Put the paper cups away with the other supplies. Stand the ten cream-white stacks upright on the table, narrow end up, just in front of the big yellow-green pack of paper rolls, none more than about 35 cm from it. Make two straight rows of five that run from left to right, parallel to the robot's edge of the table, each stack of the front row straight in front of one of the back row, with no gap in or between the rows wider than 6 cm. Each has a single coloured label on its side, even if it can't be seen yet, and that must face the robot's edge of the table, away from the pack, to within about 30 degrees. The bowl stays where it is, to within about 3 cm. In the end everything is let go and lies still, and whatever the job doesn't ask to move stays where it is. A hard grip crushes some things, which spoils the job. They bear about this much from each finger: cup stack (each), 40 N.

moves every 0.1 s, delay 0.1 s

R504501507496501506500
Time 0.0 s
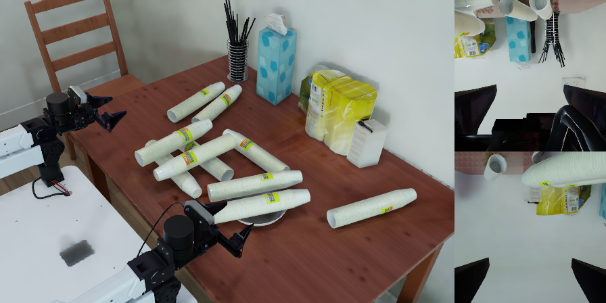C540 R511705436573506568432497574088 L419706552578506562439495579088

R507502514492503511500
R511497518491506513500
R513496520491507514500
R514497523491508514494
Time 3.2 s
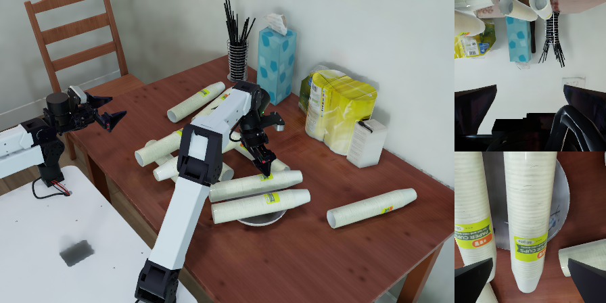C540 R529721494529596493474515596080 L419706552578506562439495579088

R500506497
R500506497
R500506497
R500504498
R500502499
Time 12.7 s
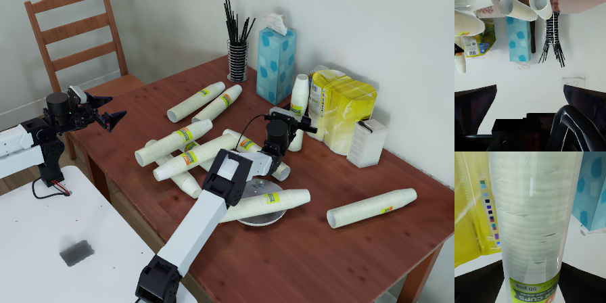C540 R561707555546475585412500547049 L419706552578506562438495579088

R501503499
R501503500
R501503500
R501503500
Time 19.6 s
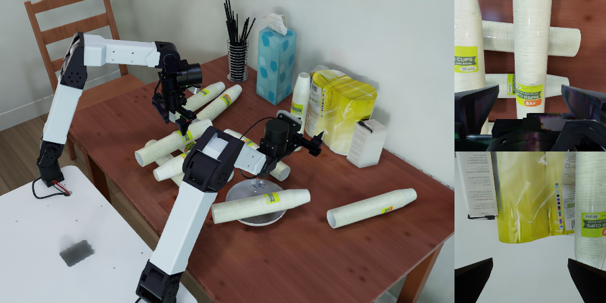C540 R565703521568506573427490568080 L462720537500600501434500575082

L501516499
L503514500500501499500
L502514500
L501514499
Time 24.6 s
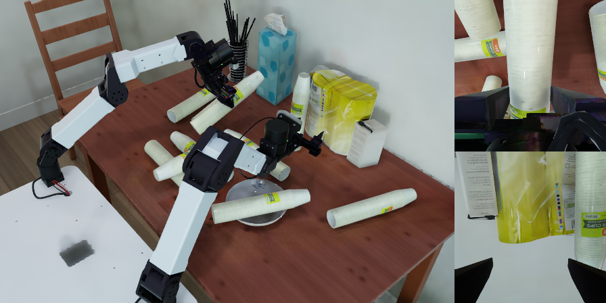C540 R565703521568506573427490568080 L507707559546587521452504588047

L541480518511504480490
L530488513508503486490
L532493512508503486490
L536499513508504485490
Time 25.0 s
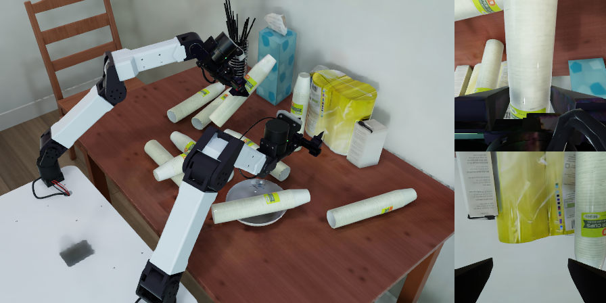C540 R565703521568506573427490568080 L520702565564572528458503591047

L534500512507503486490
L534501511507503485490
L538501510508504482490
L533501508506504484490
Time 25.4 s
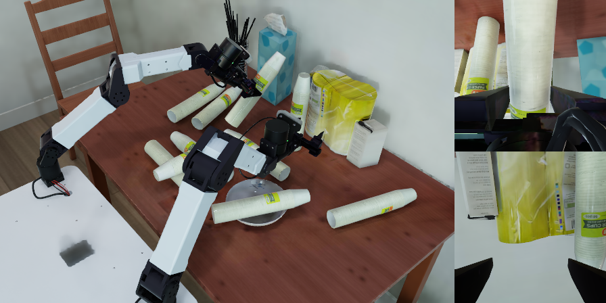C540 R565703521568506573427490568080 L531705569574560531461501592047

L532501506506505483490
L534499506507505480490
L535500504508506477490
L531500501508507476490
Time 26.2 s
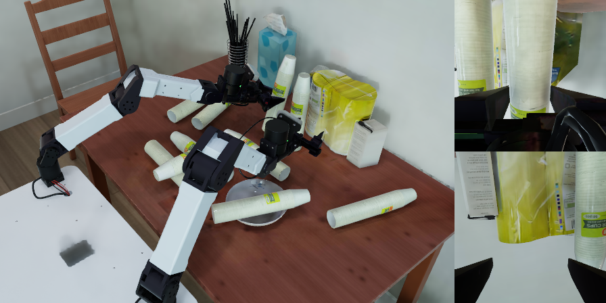C540 R565703521568506573427490568080 L549712570596513525474501597047

L504503493506505485490
L502501495504503489490
L501500497502502493490
L500502498501501496490
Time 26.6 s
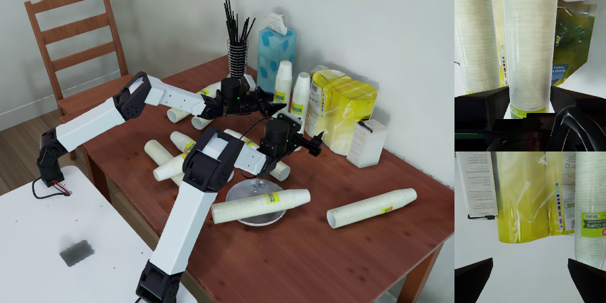C540 R565703521568506573427490568080 L550714569597503523477500597047

L500504498501501497490
L500506498501501497490
L500506498
L500504498
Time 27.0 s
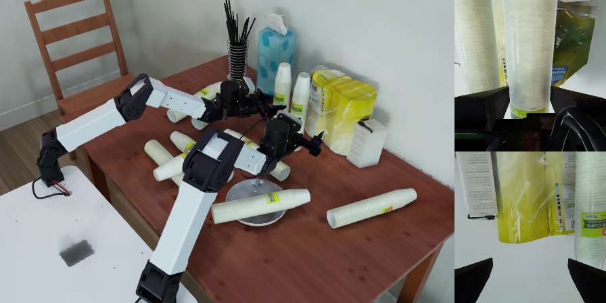C540 R565703521568506573427490568080 L550715569597501523477500597047

L500504498
L500504498
L500504498
L500504498
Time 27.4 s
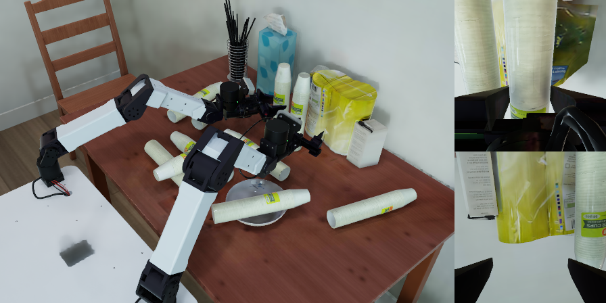C540 R565703521568506573427490568080 L550715569597500523477499597047

L500504498
L500503498
L500503499
L500503499
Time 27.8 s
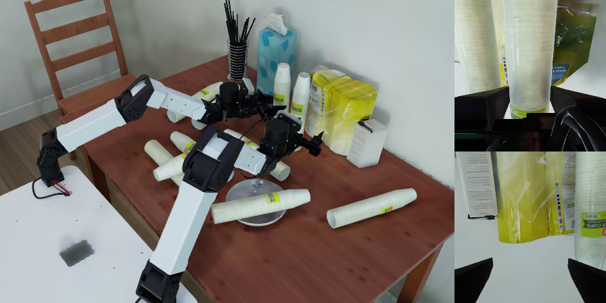C540 R565703521568506573427490568080 L550715569597499523477499597047

L500503499
L500503499
L501503499
L501502499
L500502499
L500502499
L500502499
L500502499
L500502499
L500502499
L500502499
hold
L500501500500500501533
L500501499500500501533
L500499500500500499524
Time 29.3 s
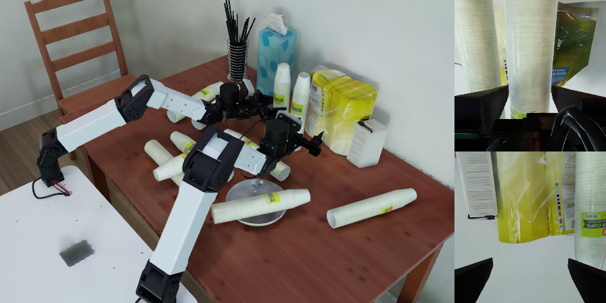C540 R565703521568506573427490568080 L550719568598504521479500598074

L500488503501499496506
L500489505501499496500
L500492504
L500494503
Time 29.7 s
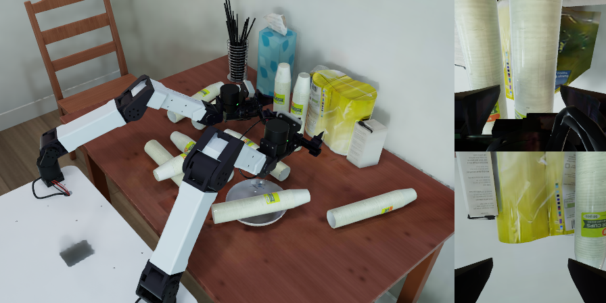C540 R565703521568506573427490568080 L550717568598500521479500598079

L500498502
hold
hold
hold
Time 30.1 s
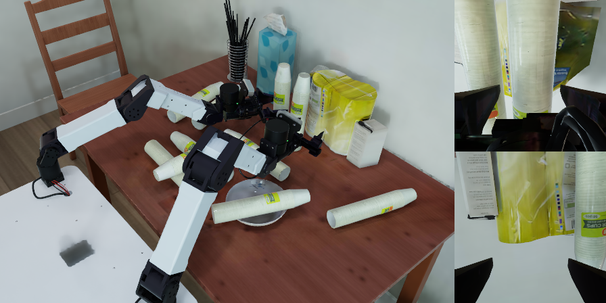C540 R565703521568506573427490568080 L550716569598500522478500598079

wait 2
L490499498
L481499497
R486503505495501504500 L472492498498499500500
R472506509491501507500 L466486499497499499500
R473507509492501507500 L475486499497499498500
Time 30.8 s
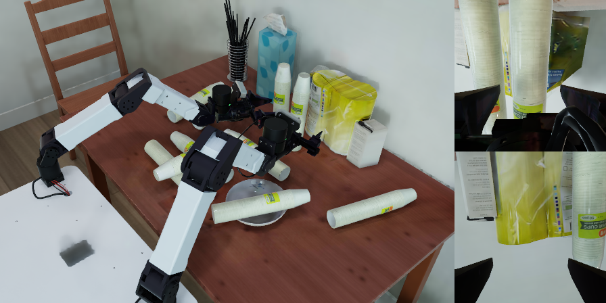C540 R560703523567512573427491568080 L540717568597503523477502597079

R475511510492502507500 L483489505494499498500
R475515511490503509500 L486493509490499500500
R471513514490503509500 L484492513487498501500
R478507510493501506500 L489494508491499501500
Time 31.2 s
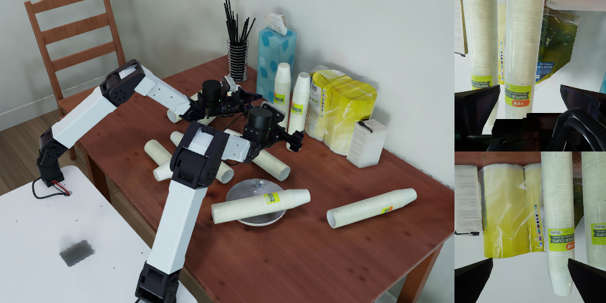C540 R547707529565528571428492569080 L533714572596504526474514595079

R480509509493502506500 L493496507491499501500
R476509512493502507500 L493498508489499502500
R470512516492502508500 L491495513487498502500
R477513511493501506500 L494495509491498501500
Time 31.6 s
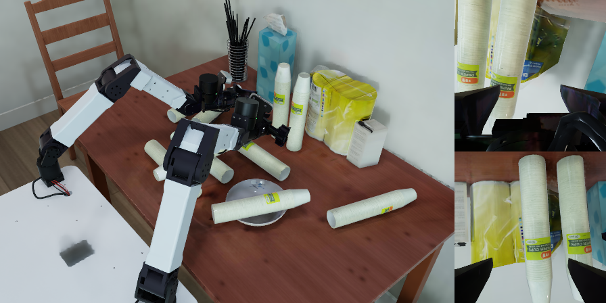C540 R539708533563537568429492570080 L531713576596509528471524592079

R479514507492502506500 L495496507491499501500
R475513509492502506500 L494496509489499501500
R469514511491502507500 L492492513487498501500
R476512508493501505500 L494492509491498500500
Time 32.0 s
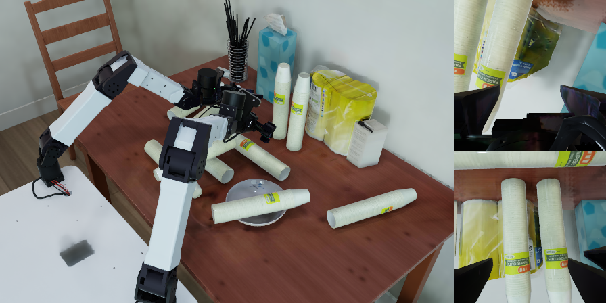C540 R528712538560547564430493571080 L528712581594514530467536587079

R478512502493502505500 L495493508491498500500
R473512500491503506500 L494494509489498501500
R466514500489503506500 L491491513488498501500
R474512500492502504500 L494492509492499500500
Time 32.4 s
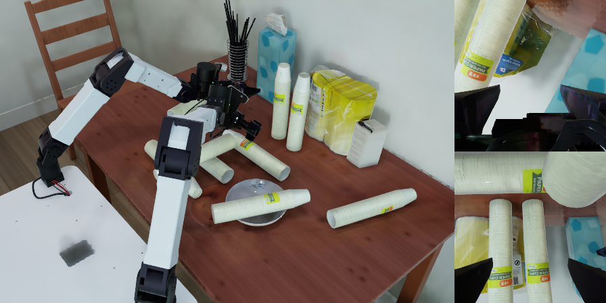C540 R517714540557557559431494572080 L526711585593519532463547580079

R477511492491503504500 L493494507491499500500
R475510486490504505500 L492494507489499500500
R469510483488504506500 L489491512487498500500
R476507489492502504500 L492492508491499500500
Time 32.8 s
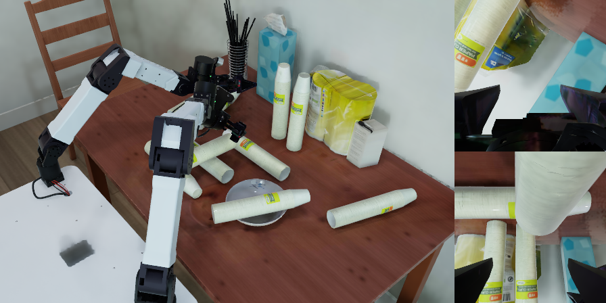C540 R506718537553567551432498574080 L522710590592523532461557572079

R479504486492503503500 L492493506491499501500
R476502481490505504500 L491494506490499501500
R471501477488505505500 L488491511488498500500
R478503483491503503500 L492492508492499500500
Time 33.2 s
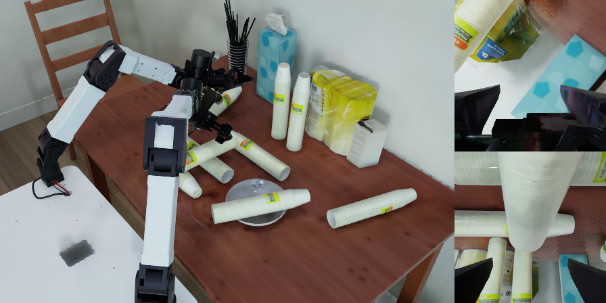C540 R496718532550575542434501575080 L519709594591528532458565563079

R480503481490503502500 L493493507491499500500
R476499479489504502500 L492493507489499500500
R471497478489504502500 L489492510488498500500
R479500482491503501500 L492492507492499500500
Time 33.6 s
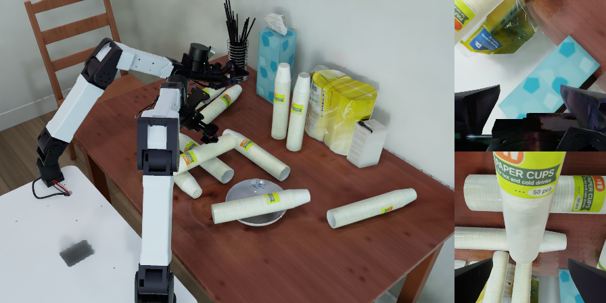C540 R486717526547582533436506576080 L516708598590532531456573553079

R487501483492503501500 L497494501496500500500
R489500484492503500500 L500495496
R488499485493503500500 L500495496
R488501487493502500500 L500495496
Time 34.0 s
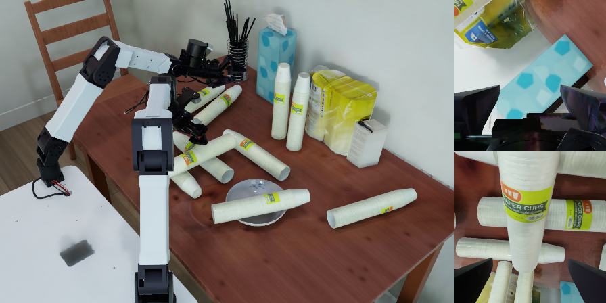C540 R479716521546585525437511577080 L515708599589533530455575549079

R492501488494502499500 L500495497
R496501491496502499500 L500495497
R497503493497501499500 L500497497
R498505493497501499500 L500499498
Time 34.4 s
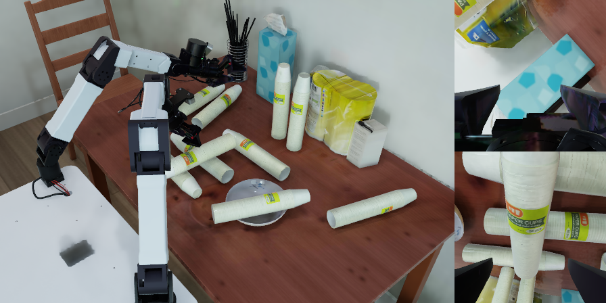C540 R477716519546586521438514577080 L515706599590533530456575550079

R498507492496501499500 L500500499
R497506493496501499500
R497506493496501499500
R499505494497501499500
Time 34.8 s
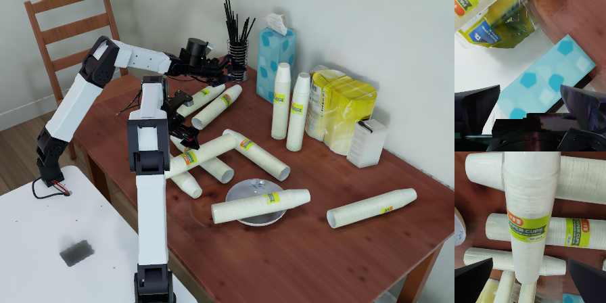C540 R476718518546587519439515577080 L515706598590533530456575550079

R500503495
R501502496
R501500497
R501500497
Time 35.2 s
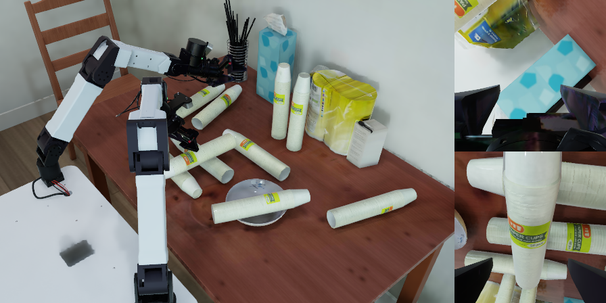C540 R476719517546587518439516578080 L515706598590533530456575550079

R501500497
R501499498
R501499498
hold
hold
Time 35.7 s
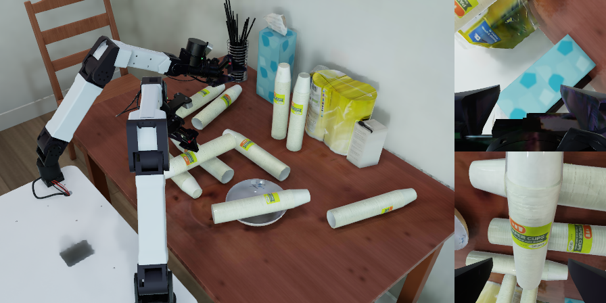C540 R476719517546587517439517578080 L515706598590533530456575550079

hold
R505511500
R508519501
R507516504501501500500
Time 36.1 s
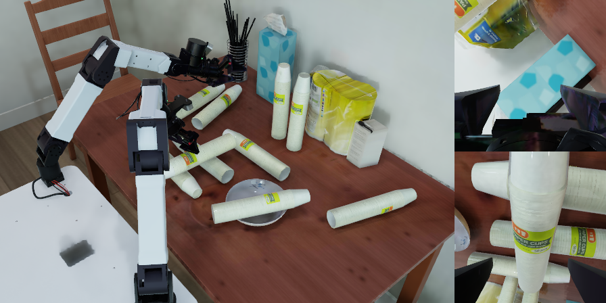C540 R477723516547587515440519578080 L515706598590533530456575550079

R506511504
R505513503
R506513502
R505510503
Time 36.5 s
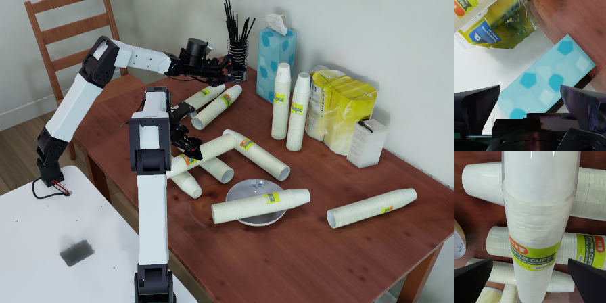C540 R479728516547587516441518579080 L515706598590533530456575550079

R503507503
R503507502
R504508502
R504508502
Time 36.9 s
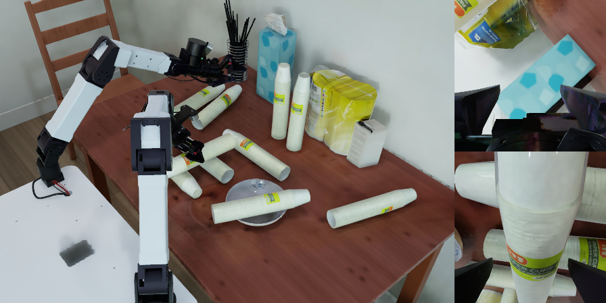C540 R480730516547587516441518579080 L515706598590533530456575550079

R503508502500501500500
R502507501
R502505501500500500460
R502502501501500500460
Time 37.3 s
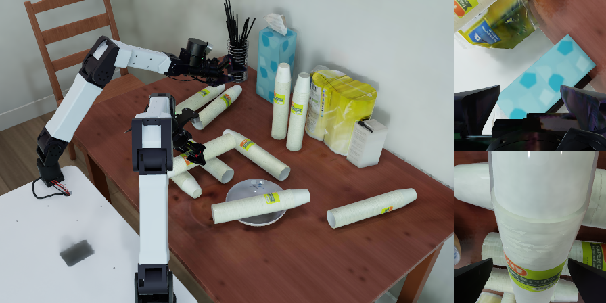C540 R481732517547587516441518579066 L515706598590533530456575550079

R502501501501500500463
R501500501500500500480
R501499501500500500483
R501499501500500500484
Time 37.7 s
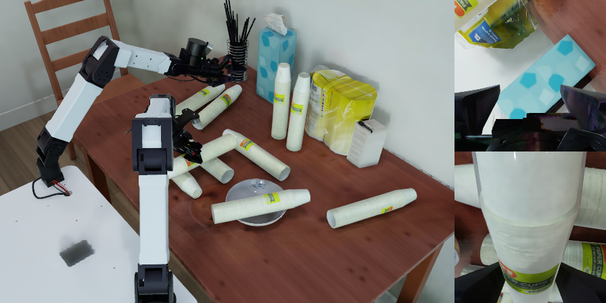C540 R481732517547587516441518579045 L515706598590533530456575550079

R501500500500500500484
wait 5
R500490501
R500479501
R506470502503504502490
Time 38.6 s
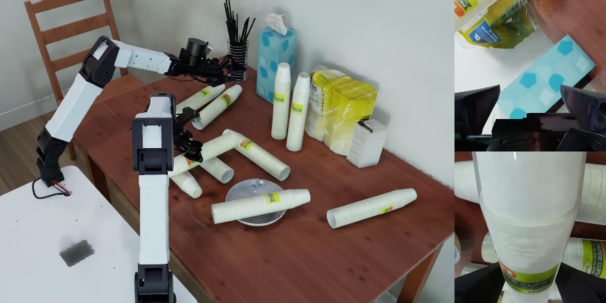C540 R481728518547586516441517579046 L515706598590533530456575550079

R512468502506508505490
R508480501504507504490
R503493499501503502490
R498500499
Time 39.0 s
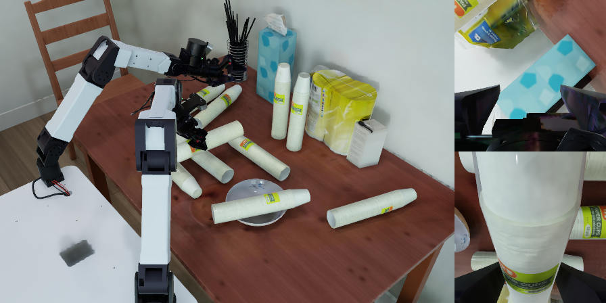C540 R485720518546587517446511584046 L515706598590533530456575550079

R497501500
R497501499
R497500500
hold
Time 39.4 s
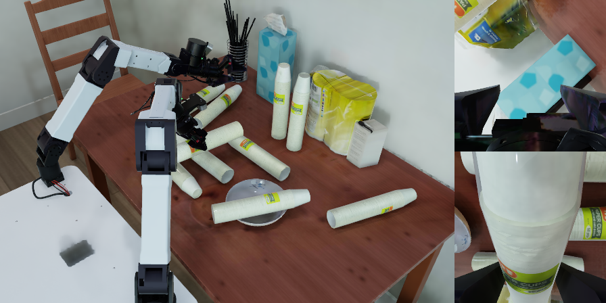C540 R484720518545587517446512583046 L515706598590533530456575550079

hold
hold
hold
R511500502505506504490
R521500504510511508490
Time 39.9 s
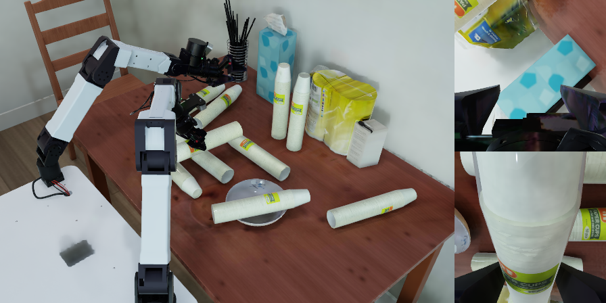C540 R484721518544588517447510584046 L515706598590533530456575550079

R529498507513515510490
R531495510514516509490
R528495511514516510490
R525495513514515510490
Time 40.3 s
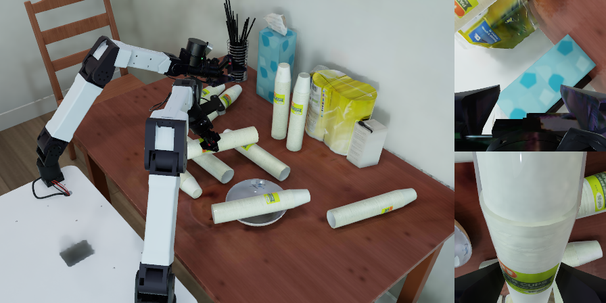C540 R497720521536590523468488594046 L515706598590533530456575550079

R527495513514515510490
R528498513513515510490
R527498513513515510490
R528498513513516510490
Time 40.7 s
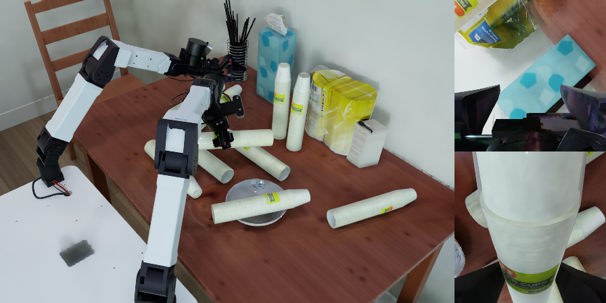C540 R508720525531590531490471595046 L515706598590533530456575550079

R528497513513516510490
R528497512513516510490
R528497510513516510490
R528497510513516510490
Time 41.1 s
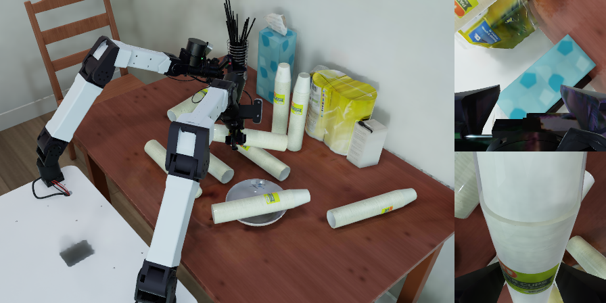C540 R517719528527589537512459590046 L515706598590533530456575550079

R528497508513515510490
R528496507513515510490
R528495505513515510490
R527495504513515510490
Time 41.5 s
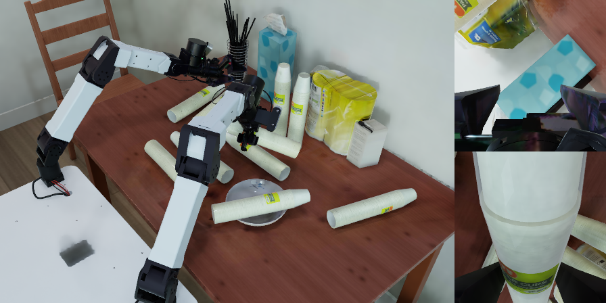C540 R530718529524586545539449576046 L515706598590533530456575550079

R526494503514515510490
R526494502514515510490
R526492501514515510490
R526488501515515509490
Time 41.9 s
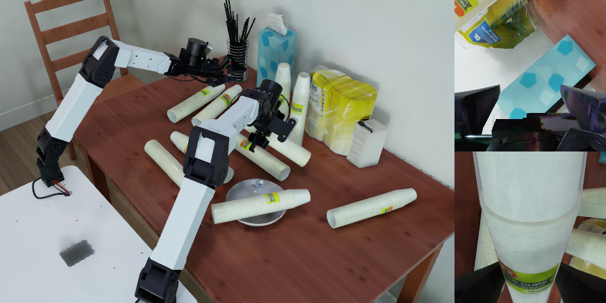C540 R538719529523582552558446561046 L515706598590533530456575550079

R524487500515515510490
R523487500515514510490
R523488499515514510490
R523488499515515509490
